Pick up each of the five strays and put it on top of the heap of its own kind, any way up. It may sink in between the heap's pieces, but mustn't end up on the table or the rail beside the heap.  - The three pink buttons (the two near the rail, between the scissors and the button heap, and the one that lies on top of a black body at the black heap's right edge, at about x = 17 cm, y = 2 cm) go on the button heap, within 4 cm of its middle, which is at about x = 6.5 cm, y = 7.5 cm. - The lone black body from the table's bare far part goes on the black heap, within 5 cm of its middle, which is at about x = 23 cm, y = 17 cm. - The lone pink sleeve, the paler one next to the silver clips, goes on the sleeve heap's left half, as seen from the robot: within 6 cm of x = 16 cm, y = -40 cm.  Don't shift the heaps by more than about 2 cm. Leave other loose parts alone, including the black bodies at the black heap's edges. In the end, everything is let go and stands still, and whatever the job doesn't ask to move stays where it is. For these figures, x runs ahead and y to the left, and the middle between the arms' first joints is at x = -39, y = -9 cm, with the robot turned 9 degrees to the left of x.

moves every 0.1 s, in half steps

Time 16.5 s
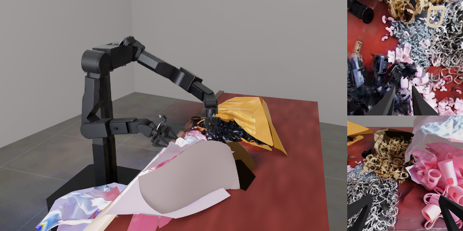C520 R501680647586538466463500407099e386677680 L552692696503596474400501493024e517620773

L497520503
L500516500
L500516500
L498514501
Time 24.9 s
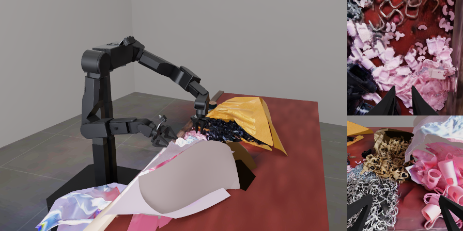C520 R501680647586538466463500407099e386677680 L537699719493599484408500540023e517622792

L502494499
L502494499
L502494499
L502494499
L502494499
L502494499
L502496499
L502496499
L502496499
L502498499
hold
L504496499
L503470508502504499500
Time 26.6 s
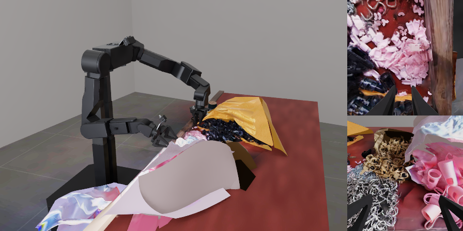C520 R501680647586538466463500407099e386677680 L536686730491599491414497551023e519614800

L496470573511522496500
L492484562512518498500
L494484560510520499500
L498482565510522499500
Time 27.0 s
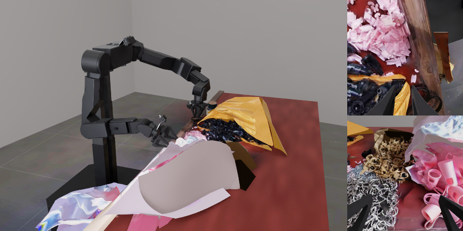C520 R501680647586538466463500407099e386677680 L535683743490600500423493563023e519610808

L500486566509518497500
L503516545509512497500
L499536520506510498500
L496542506504506501500
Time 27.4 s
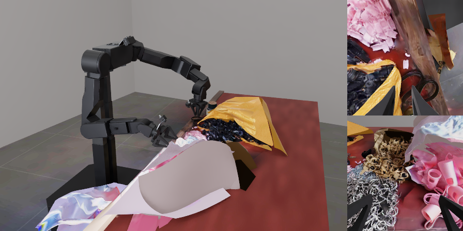C520 R501680647586538466463500407099e386677680 L536685753495600506429492570023e518609813

L491544503504504505500
L496528495
L500520487
L500522489e506496481
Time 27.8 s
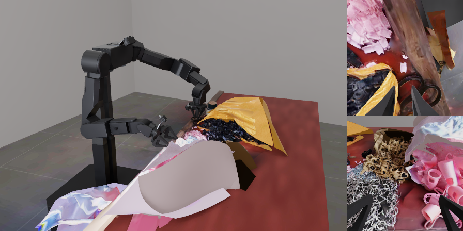C520 R501680647586538466463500407099e386677680 L535689753493600506429491570023e517612812

L495528491e506496481
L498524501506504500500
L503516490
L502518489
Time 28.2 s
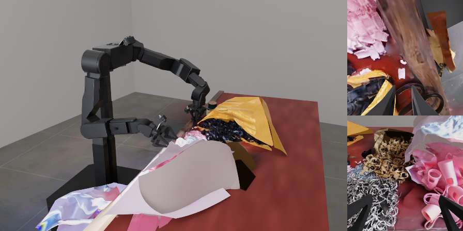C520 R501680647586538466463500407099e386677680 L535693754493599507430490571023e518613811

L502518489
L500514489e507492483
L497512492e507490485
L500508500506504498500
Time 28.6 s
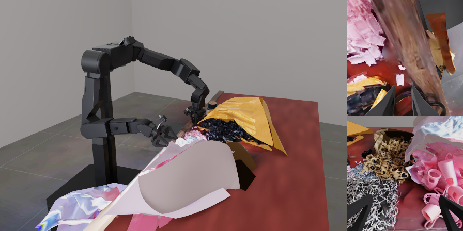C520 R501680647586538466463500407099e386677680 L533696754491599507430489570023e518613810

L509496490
L507494489
L507496489
L507496489
L507496489
L507496489
L507496489
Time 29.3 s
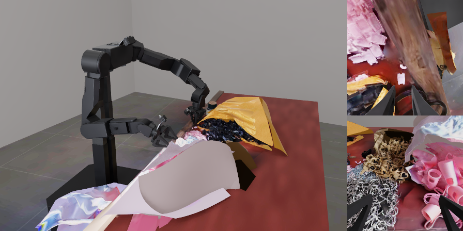C520 R501680647586538466463500407099e386677680 L534696753492599507430489571023e518613810

L503496490
L501500497
hold
hold
L501512497
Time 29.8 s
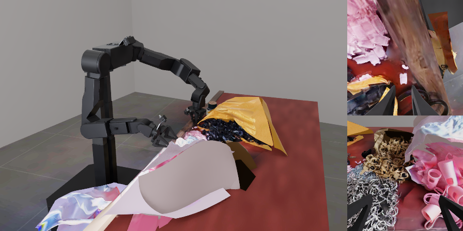C520 R501680647586538466463500407099e386677680 L535696753493600507430490571023e518613809

L501524497
L497532497
L497530497
L490530501
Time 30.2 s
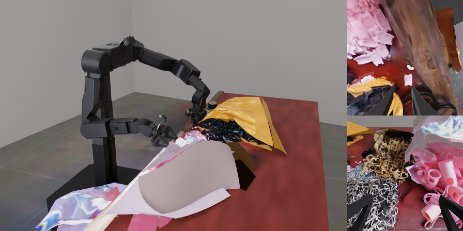C520 R501680647586538466463500407099e386677680 L536699752495600507431491572023e518613807

L492522507501500504500e503498490
L495514510503502503500e505490490
L497510516506504500500
L506500504
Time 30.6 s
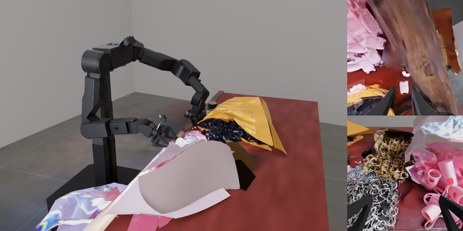C520 R501680647586538466463500407099e386677680 L534701753493599508432489572023e518614806

L501508502
L501512502
L498514501
L498516501
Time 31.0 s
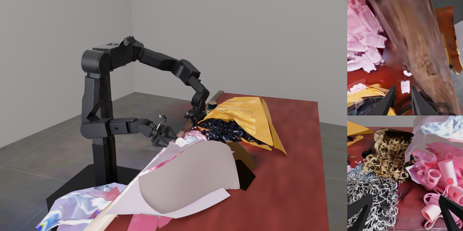C520 R501680647586538466463500407099e386677680 L535702753494600508432490573023e518614806

L498516501e504498486
L498512501e504496488
L498508507
L498508505
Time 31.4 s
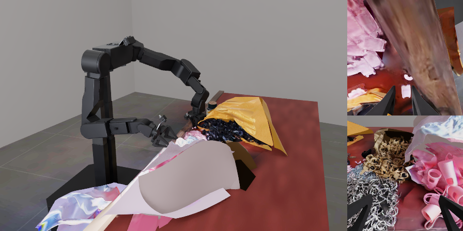C520 R501680647586538466463500407099e386677680 L535703753494600507432490573023e519613805

L498508505
L498508505
L498508505
L498508505
L498508505
L499506504
L501504504
L501504504503498501495
L499506504503498501495
L498506505503500501495
L498506507503500501495
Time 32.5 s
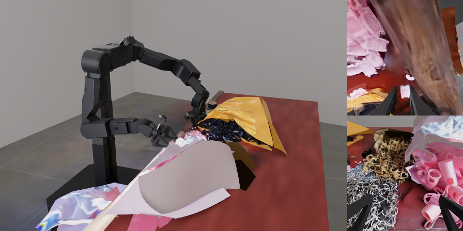C520 R501680647586538466463500407099e386677680 L535703752494600507432490572017e519613804

L498506507503500501495
L498506507503500501495
L496504508503500501495
L498504507503500501495
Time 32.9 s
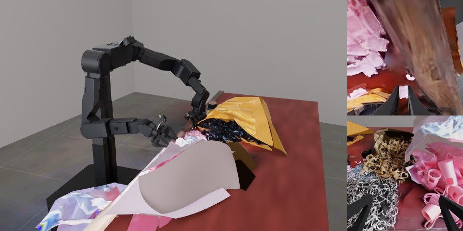C520 R501680647586538466463500407099e386677680 L535703752494600508432490572012e519613804

L498504507503500501495
L496504506501500502495
L496506508503500501507
L498480505
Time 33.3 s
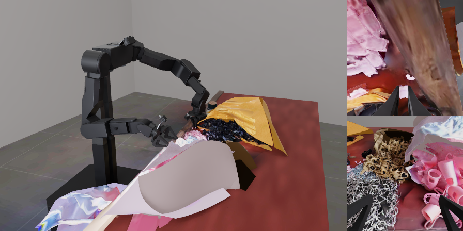C520 R501680647586538466463500407099e386677680 L535703753493599509432489572012e519612804

L497456503
L504428482494502500500
L506406464485504501500
L505428449485502499500
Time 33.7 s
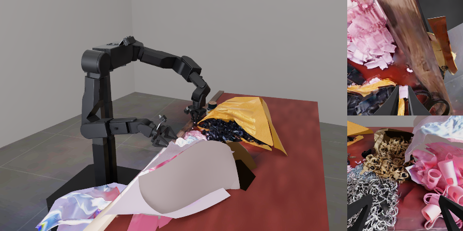C520 R501680647586538466463500407099e386677680 L534692748491599505432490573012e520607804

L502456440485502501500
L493474439487504505500
L493482422484504503500
L502488416484500502500e507498449
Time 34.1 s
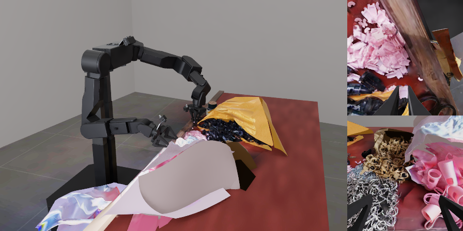C520 R501680647586538466463500407099e386677680 L532688736488599496434494575012e521606799

L507496430487500500500e504498452
L508510444493502498500
L505522456494500500500
L501524461493498505500
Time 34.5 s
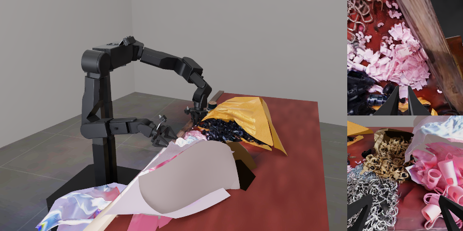C520 R501680647586538466463500407099e386677680 L534690725489599491435500576012e522607790

L497522467493498505500
L494520479
L493520487
L497520491
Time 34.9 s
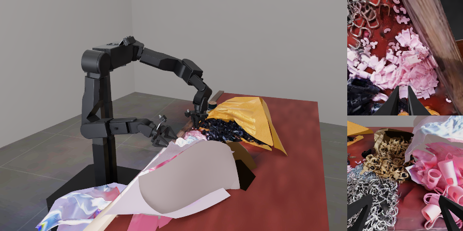C520 R501680647586538466463500407099e386677680 L534693722488599489435500576012e522609787

L495520491
L493520492
L493520492
L494522494
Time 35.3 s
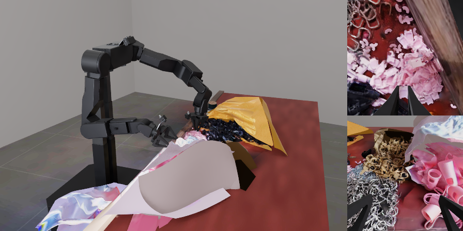C520 R501680647586538466463500407099e386677680 L534696721488599489435501576012e521611785

L494520494
L492514496
L493510498
L493508498499498503514
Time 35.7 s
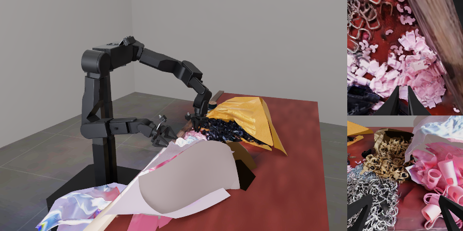C520 R501680647586538466463500407099e386677680 L534697720488599488434501576014e521611784

L493508498499498503513
L494506500499500503508
L494506500
L494506500
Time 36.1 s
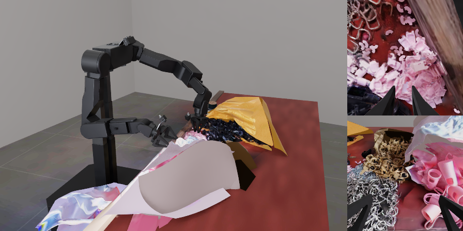C520 R501680647586538466463500407099e386677680 L534697720488599488435501576024e521612784

L494506500
L494506500
L494506500
L494506500
L494506500
L494506500
L496506499
hold
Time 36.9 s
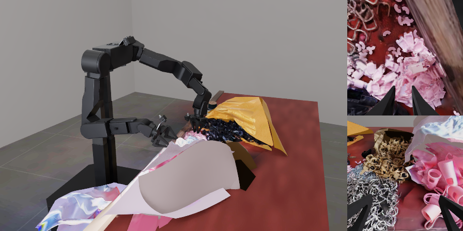C520 R501680647586538466463500407099e386677680 L534698720487599488435500576024e521612784

hold
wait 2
R497502492507510508494 L499472509
R495502487516520515494 L500444519
R506490492513516506500 L504442518
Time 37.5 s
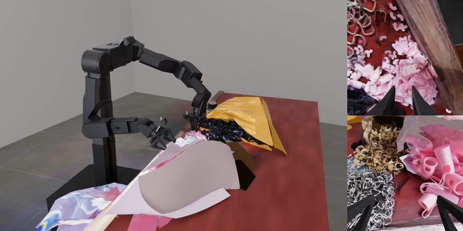C520 R500684646579549463456502410093e388677682 L531695721485598490434498576024e521611787

R511478494509514501494 L519442540
R501488485509518507494 L518436551
R504488488513518508500 L518432562
R509484495508512504500 L514452544
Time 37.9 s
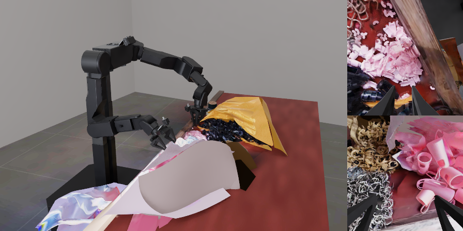C520 R499684644571557458446506416087e394678685 L534687731486598489434498575024e522606797

R506484492507512502494e523500492 L513456542
R500492489511516507494e526500489 L508454552e500456553
R508488493510514509500 L514446569e497448569
R509486490504510505500 L518458557
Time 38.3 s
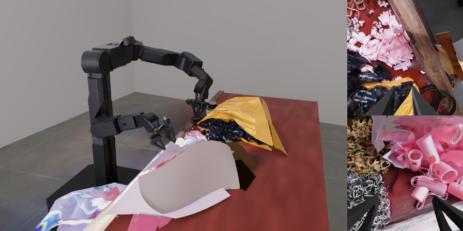C520 R498683641562564455437507423080e399678684 L536679740487598488433500575024e521600806

R508492493510512505494 L506470553
R499500492517520513494e540498494 L500470559
R507494489512518509500e540496486 L505466556
R510492488510516509494 L513474536e496464529
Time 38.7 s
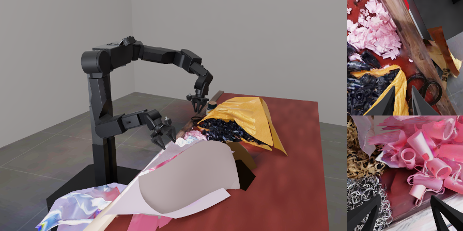C520 R497683639551573455427509432073e406678684 L536677749485598488433499574024e520597814

R499504485517522517494 L504480505e500468506
R504502482519526517490 L499486504502504495500
R508502487521528516494 L497492503
R504508488523528517491e562486490 L495490504
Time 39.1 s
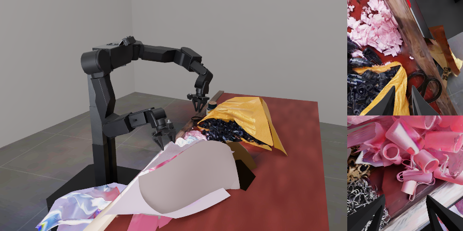C520 R495684636531585459414507449060e417676684 L537676750487598489433500574024e520594814

R504510488523526517494e561486491 L496488501
R503510484519526519490 L496488501e501476497
R505516490521528518494 L498488501e503474497
R517528524525518506500 L499486504
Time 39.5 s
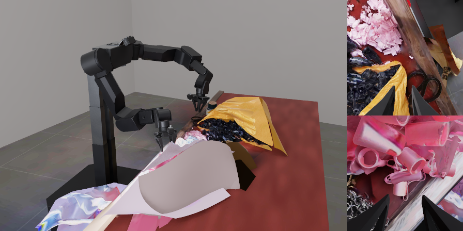C520 R495686633513593466406501467048e431673693 L537676750487599489433500574024e520592813

R514526514513506502500 L496490499
R497524497 L496490499
R497522497 L496490501
R495522498 L496490501
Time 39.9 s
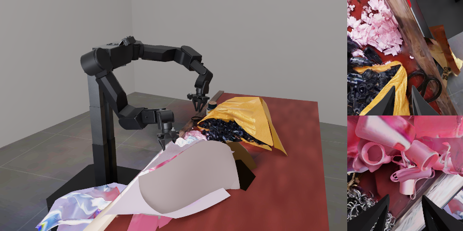C520 R497688635512594468405501468048e435672696 L538676750487599489433500574024e520592813

R493524498503502503500 L496490499e501478497
R491526499504502505500 L496490501e502476495
R493520498 L496488501
R493512498e489504487 L495488498
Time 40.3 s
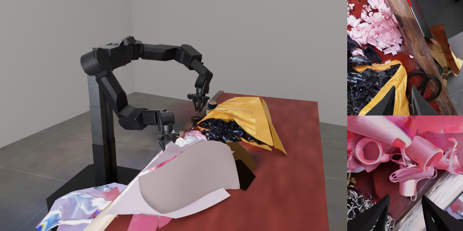C520 R497691635511595470405501469048e435672696 L538676751487599489433500574024e521590813

R492508496e489504487 L495490498
R494508494 L495490498
R493510498 L495490498
R493510498 L495490498
R493508498 L495490498
R493508498 L495490498
R493508498 L495490498
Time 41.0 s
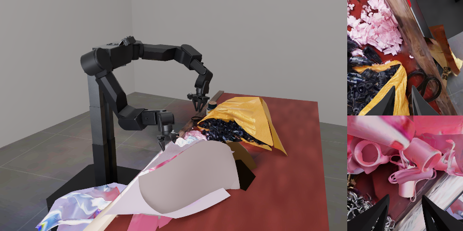C520 R496691634511594469405501469048e434672695 L537675751487599489433500574024e521590813

R495508498 L495490498
R495508498 L497492497
R496508499 L497494499
R496506499
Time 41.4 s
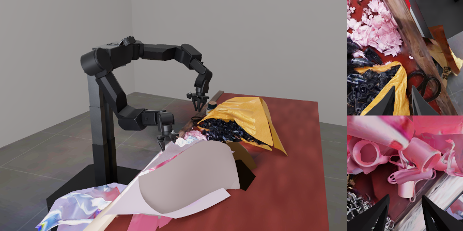C520 R496691634511595469405501469048e434672695 L537675750487599488434500575024e521589813

R496506499
R496506499
R496506499
R496506499
R497504499
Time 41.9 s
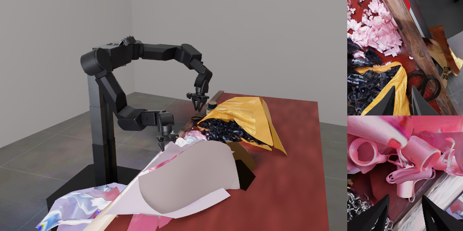C520 R496692634510595469405500469048e433672695 L537674750487598488434500575024e521589813

hold
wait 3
R500514500
R500526500
R497530503
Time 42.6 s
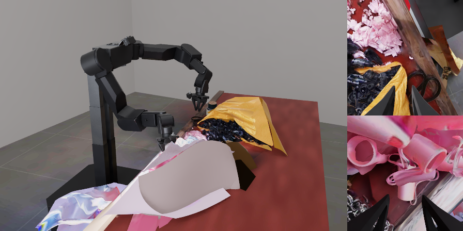C520 R496695634511595469405501468048e433673694 L537674750487599488434500575024e521589813

R494526502
R498520501e486504486
R496518501e485506482
R496516495
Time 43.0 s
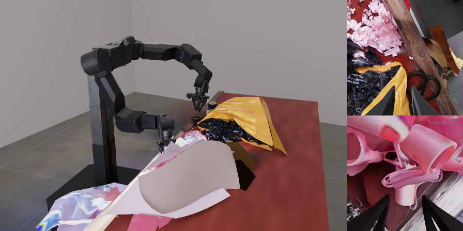C520 R496698634510595470405500469048e431673692 L537674750487599488434500575024e521589813

R500512500
R501510504
R501512502
R499512503e488504485
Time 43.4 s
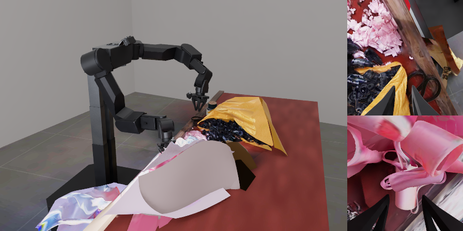C520 R496700634511595470405501469048e430674692 L537674750487599488434500575024e521589813

R497508503e488504485
R496502495
hold
hold
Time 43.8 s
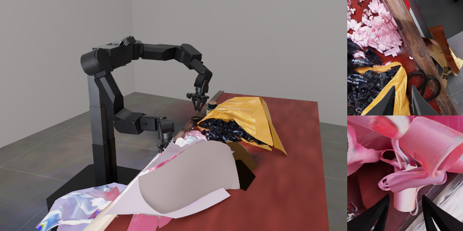C520 R496701634510595469405500469048e429674690 L537674750487599488434500575024e521589813

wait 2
R501500502500502500495
R501500502500502500495
R503500501500500500494
R503498501500500500494
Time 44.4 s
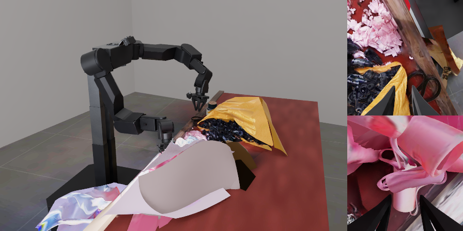C520 R496701634510595469405500469040e429674690 L537674750487599488434500575024e521589813

R503498501500500500494
R503498501499500498494
R503496501499500498494
R501498502500500500494
